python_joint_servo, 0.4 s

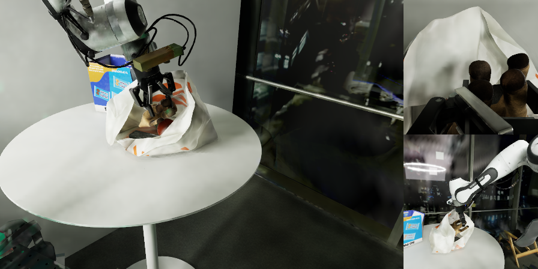R joints -18 14 29 -112 -30 124 -36, 612 37 161, 11 -29 -95, -88 41 -23, 67. Camera -59 -393 481, 82 35 -45, 41 -91 3
arm.servo_j([-0.311, 0.238, 0.509, -1.958, -0.529, 2.172, -0.626])
arm.gripper.move(0.067)

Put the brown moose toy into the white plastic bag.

arm.servo_j([-0.265, 0.264, 0.470, -1.948, -0.519, 2.183, -0.632])
arm.gripper.move(0.028)
